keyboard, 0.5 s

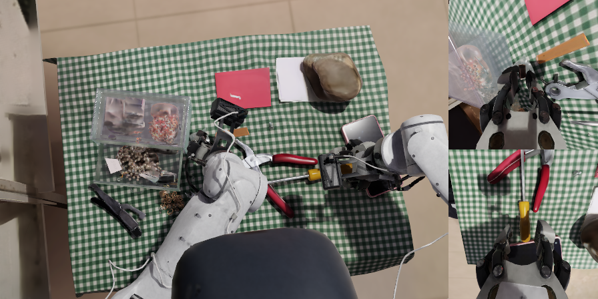R 241 1242 149, -50 86 -8, -14 0 99, 49. L -49 1275 209, -27 85 45, 86 43 -28, 13. Camera 1301, 0 99 15, 100 0 0

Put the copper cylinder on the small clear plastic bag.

L> f3 w1 z15
